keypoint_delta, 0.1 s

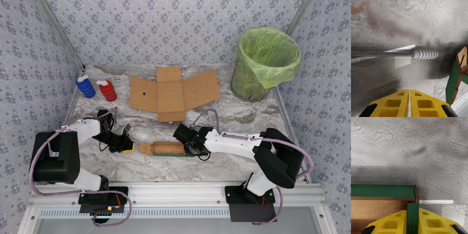R 79 826 305, -1 97 26, 100 2 -3, 8. L -213 832 311, 57 82 -7, 82 -57 4, 0. Camera 853, -1 87 50, 100 1 0

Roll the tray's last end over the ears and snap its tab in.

R503503498509500499498499501 L505499499502498501502498501
